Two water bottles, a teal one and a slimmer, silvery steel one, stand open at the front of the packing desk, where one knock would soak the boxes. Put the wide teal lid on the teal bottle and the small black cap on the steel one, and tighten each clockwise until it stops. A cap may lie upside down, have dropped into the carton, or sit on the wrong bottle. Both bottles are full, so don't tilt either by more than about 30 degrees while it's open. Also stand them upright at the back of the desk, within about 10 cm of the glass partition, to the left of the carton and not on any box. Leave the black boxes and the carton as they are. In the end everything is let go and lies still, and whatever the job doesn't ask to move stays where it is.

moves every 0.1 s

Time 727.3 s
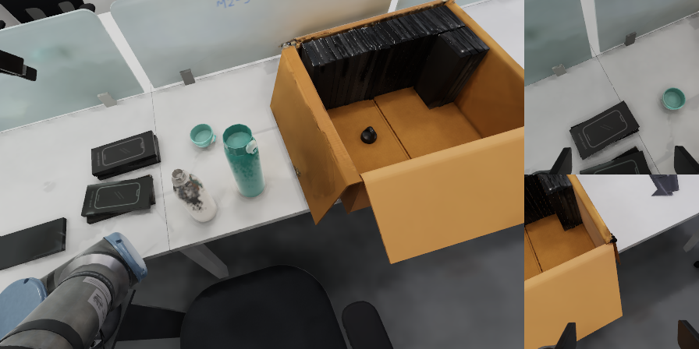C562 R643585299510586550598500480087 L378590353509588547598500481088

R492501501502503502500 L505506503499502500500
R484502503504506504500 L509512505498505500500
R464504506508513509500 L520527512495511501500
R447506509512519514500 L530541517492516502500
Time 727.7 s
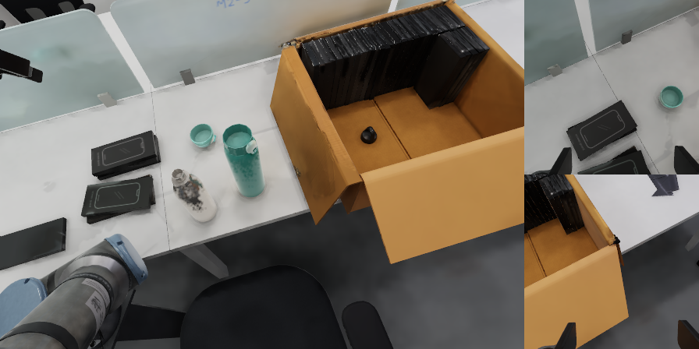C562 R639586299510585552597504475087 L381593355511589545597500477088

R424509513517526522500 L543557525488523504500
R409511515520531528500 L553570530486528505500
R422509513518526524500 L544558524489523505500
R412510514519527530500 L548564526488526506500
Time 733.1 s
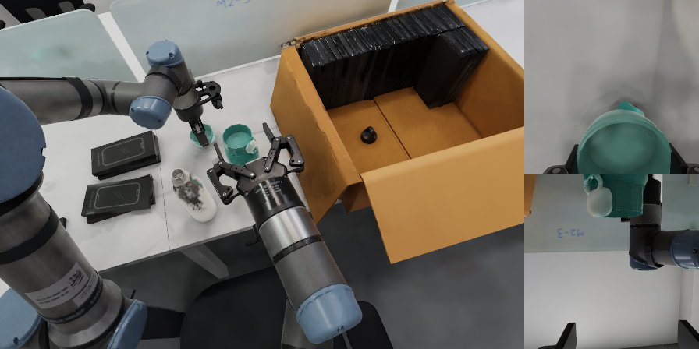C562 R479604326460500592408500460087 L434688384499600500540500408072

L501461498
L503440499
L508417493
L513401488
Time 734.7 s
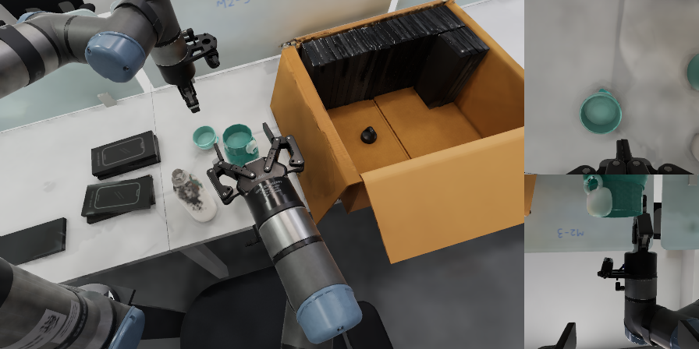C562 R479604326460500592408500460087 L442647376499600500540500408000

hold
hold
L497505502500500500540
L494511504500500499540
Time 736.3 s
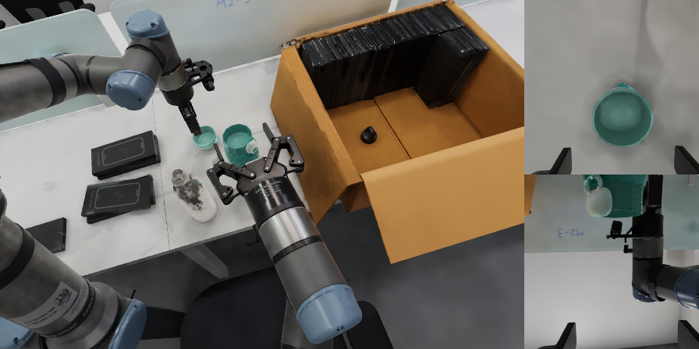C562 R479604326460500592408500460087 L434669382500600500540500408088

hold
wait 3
L502506500
L504512500
L507528500
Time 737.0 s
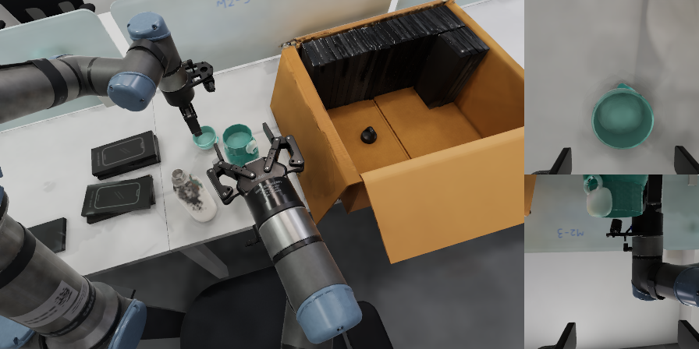C562 R479604326460500592408500460087 L434670382500600500540500408088

L510541500
L508547500
L506549500
L504542500
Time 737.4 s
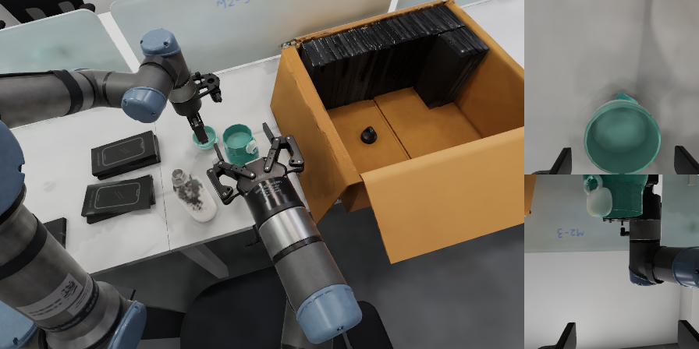C562 R479604326460500592408500460087 L436681382500600500540500408088

L502535499
L501524499
L501515499
L501508500
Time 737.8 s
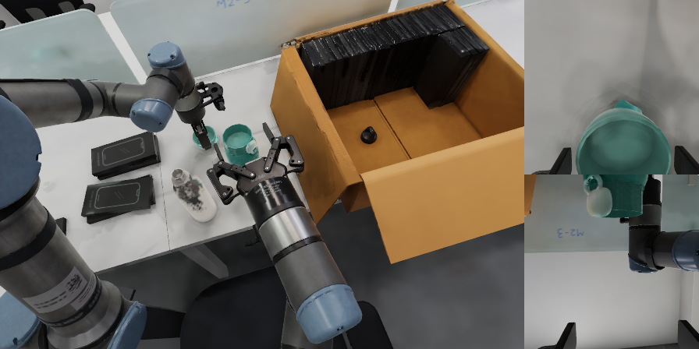C562 R479604326460500592408500460087 L436688382500600500540500408088

L501504500
L500501500500500500460
L500499500500500500460
L500498500500500500460
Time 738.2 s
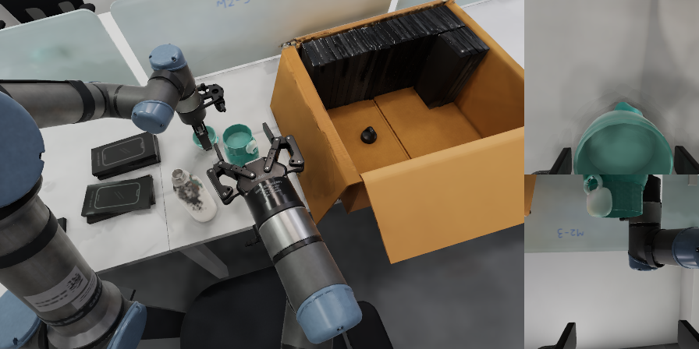C562 R479604326460500592408500460087 L436689382500600500540500408082

hold
L500498500500500500460
L500498500499500500460
L500498500499500500460
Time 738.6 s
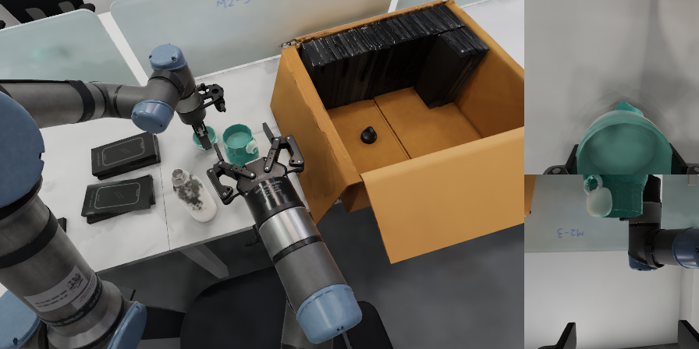C562 R479604326460500592408500460087 L436689382500600500540500408072

L500498500500500500460
hold
hold
hold
hold
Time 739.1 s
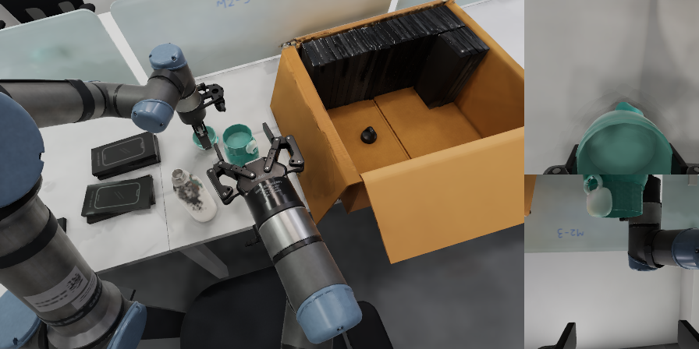C562 R479604326460500592408500460087 L436689382500600500540500408072

hold
hold
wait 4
L500493500
L500485500
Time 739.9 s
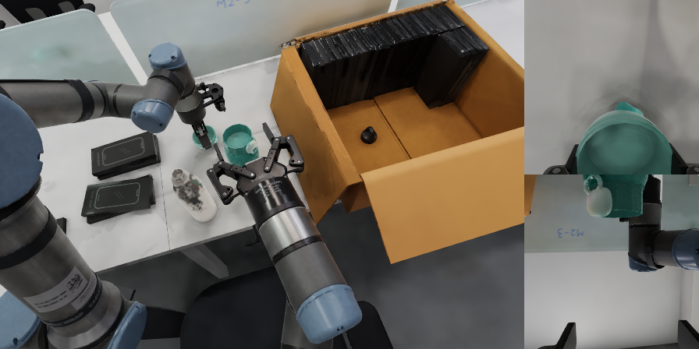C562 R479604326460500592408500460087 L436688382500600500540500408072

L501464499
L502444498
L510423490
L518408482
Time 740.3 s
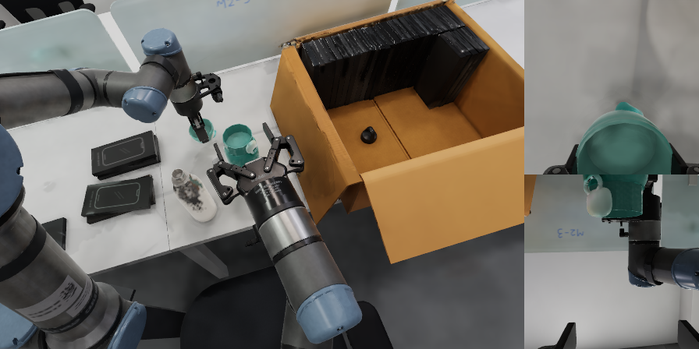C562 R479604326460500592408500460087 L437679381500600500540500408072

L525399475
L530393469
L533391465
L534390463
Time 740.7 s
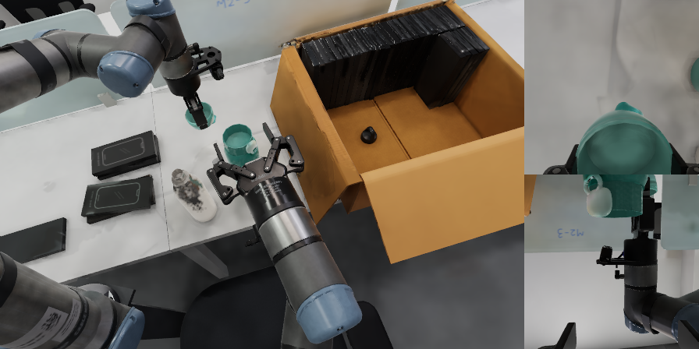C562 R479604326460500592408500460087 L444652374500600500540500408072

L538393458
L542396454
L548404447
L554410441
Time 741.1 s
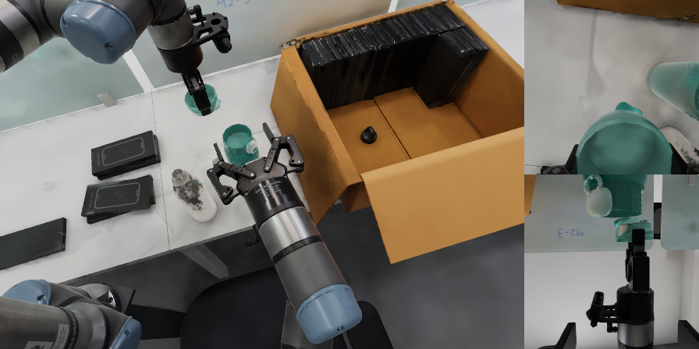C562 R479604326460500592408500460087 L454627363500600500540500408072

L555423439
L555435440
L546451449
L538464458
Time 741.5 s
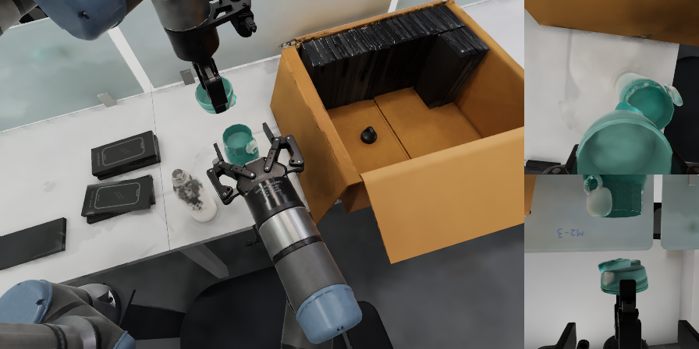C562 R479604326460500592408500460087 L467611349500600500540500408072

L525477472
L515486483
L508492491
L504496496
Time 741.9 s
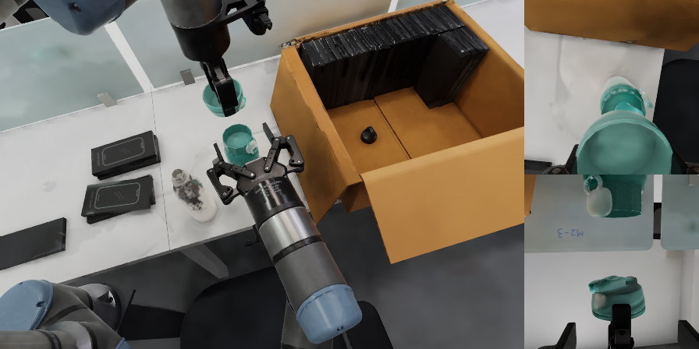C562 R479604326460500592408500460087 L471606344500600500540500408072

L502498499
hold
hold
L498501502
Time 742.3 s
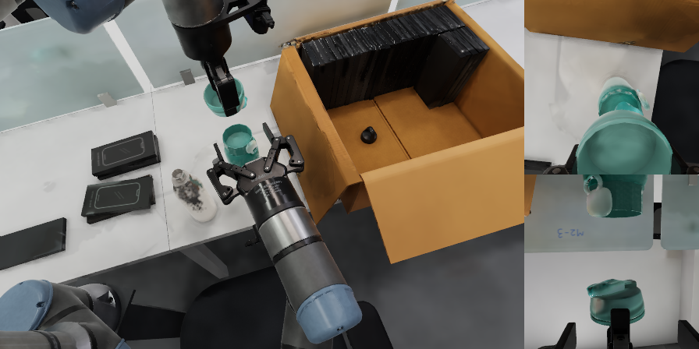C562 R479604326460500592408500460087 L472606343500600500540500408072

L498501502
L498501501
L499501501
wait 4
R498499507
R496497513
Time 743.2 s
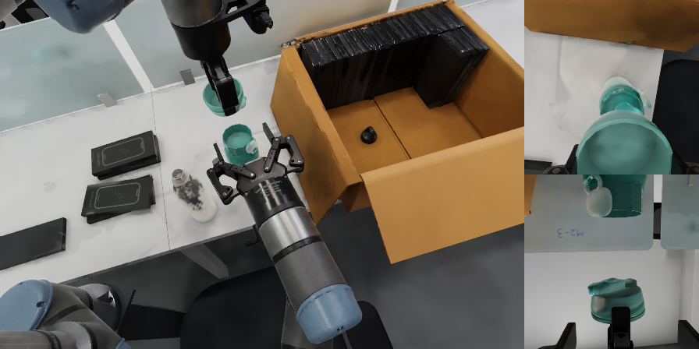C562 R479604327460500592408500460087 L472606344500600500540500408072

R491495529
R487494542
R483494550
R480496554
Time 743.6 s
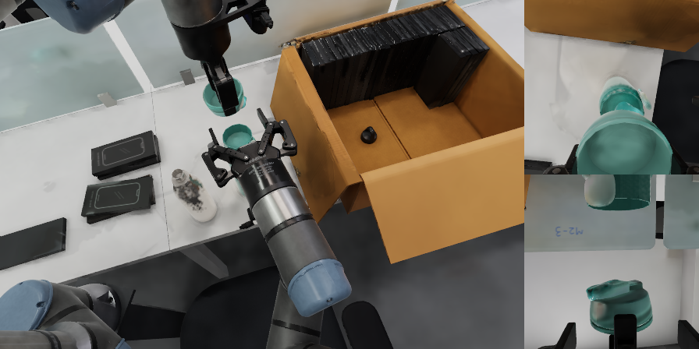C562 R477603334460500592408500460087 L472606344500600500540500408072

R482497548
R484499541
R489500528
R493500518
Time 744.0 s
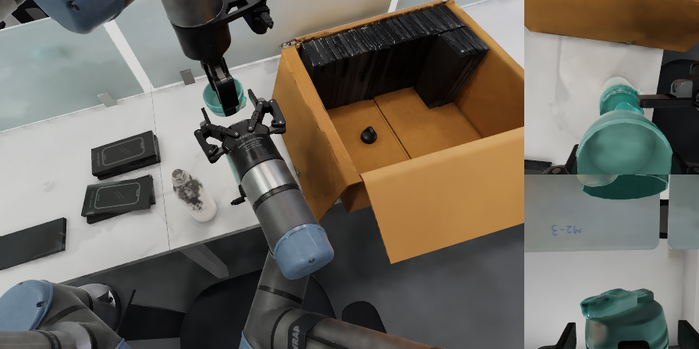C562 R472602345460500592408500460087 L472606343500600500540500408072

R496500510
R498500505
R499500503500500500460
R500500501500500500460
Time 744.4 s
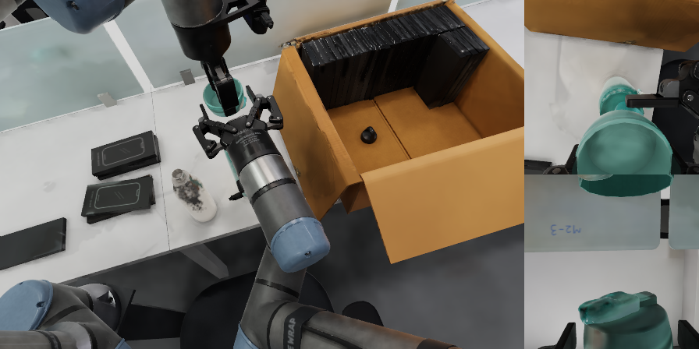C562 R472602347460500592408500460087 L472606343500600500540500408072

R500500501500500500460
hold
R500500500500500500460
R500500500500500500460
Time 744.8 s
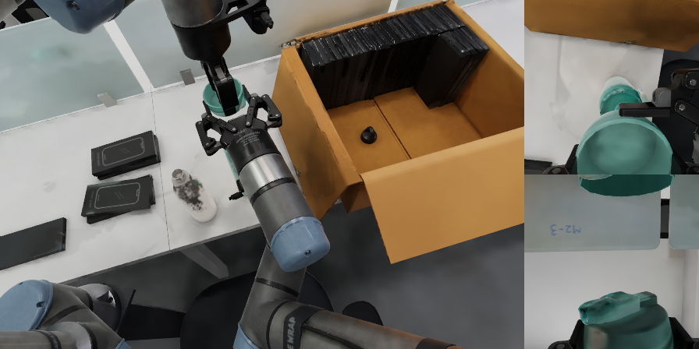C562 R472602347460500592408500460073 L472606344500600500540500408072

R500500500500500500460 L500500500500500500517
L500500500499500500517
L500500500499500500517
L500500500499500500517
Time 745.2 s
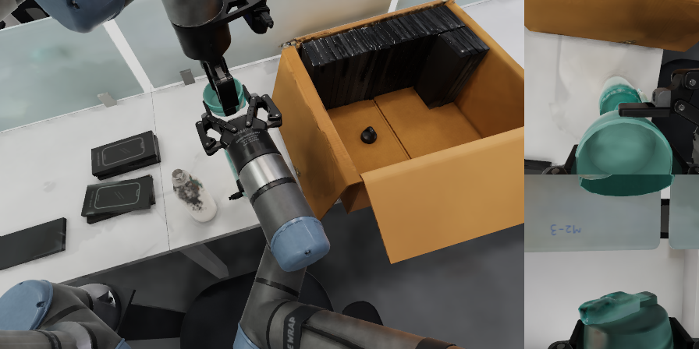C562 R472602347460500592408500460073 L472606343500600500540500408081

L500494500500500500515
L499487501
L500471501500502500500
L500456501500504500500
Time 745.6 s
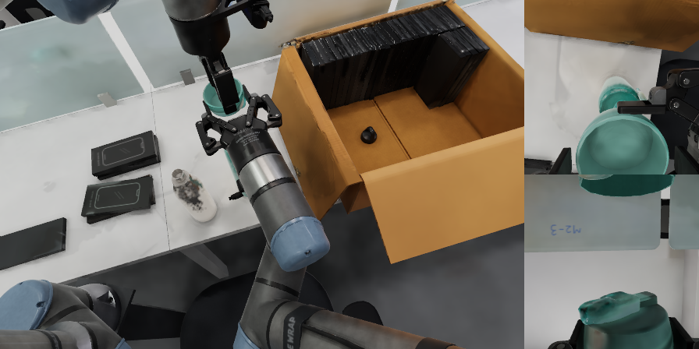C562 R472602347460500592408500460073 L472603343500600499539499408088

R500500500503500493490 L500445500500513500500
R500500500506500486490 L499437500500521500500
R500500500514500468490 L499444500500523500500
R500500500521500452490 L499452500501523500500
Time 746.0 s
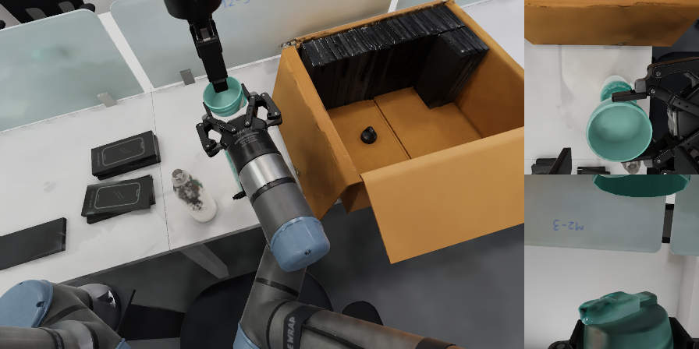C562 R472602347460500592409513461073 L472589344500600499526499403088

R500500499529500435490 L499468500501516500500
R500500499534500423490 L499480500501511500500
R500500499538500415490 L500490500500506500500
R500500499540500410490 L500495500
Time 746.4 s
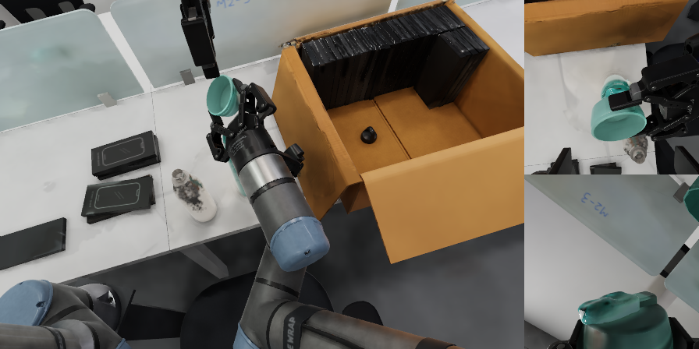C562 R472602347460500592433569471073 L472583344500600500515500401088

R500500499542500406490 L500498500
R500500500544500401490
R500500500546500397490
R500500500547500393490
